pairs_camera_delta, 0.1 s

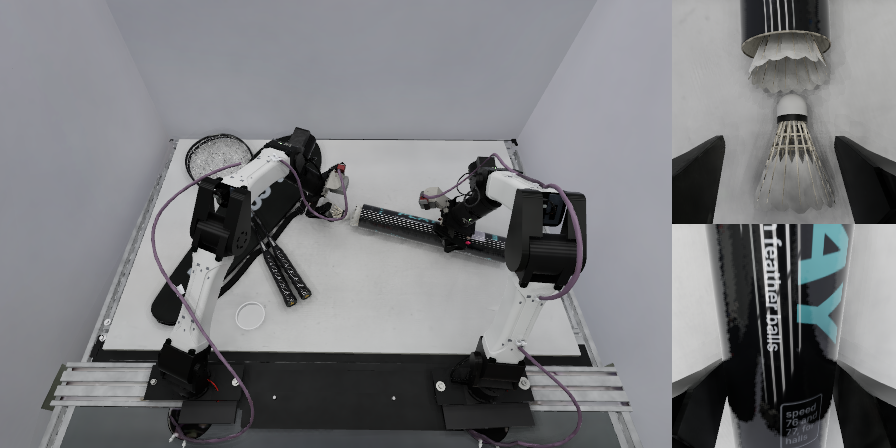R 304 37 975, -41 42 81, 27 -79 55, 68. L 2 -56 1013, 78 44 44, -31 89 -34, 85. Camera 854, -1 -57 -82

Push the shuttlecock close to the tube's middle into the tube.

R: position x=-3 y=+0 z=+2 rotation rx=+0.3 ry=-1.3 rz=+0.1 grip=-28 | L: position x=-10 y=+4 z=+4 rotation rx=-1.8 ry=+1.5 rz=-0.4 grip=+1
